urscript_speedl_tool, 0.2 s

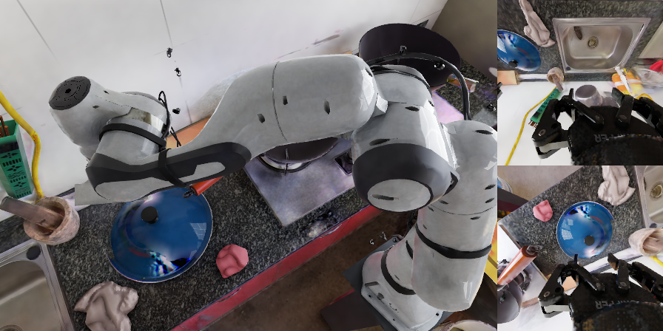R -268 718 341, 0 100 0, -99 0 -12, 72. L -611 559 -28, -25 88 41, -85 0 -53, 88. Camera 971, 0 87 49, 100 0 0

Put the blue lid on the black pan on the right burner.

speedl(in_tool([0.021, 0.033, 0.111, 0.00, 0.00, 0.00]), a=5) # right
rq_move(46) # right
speedl(in_tool([0.000, 0.000, 0.000, 0.00, 0.00, 0.00]), a=5) # left
rq_move(0) # left
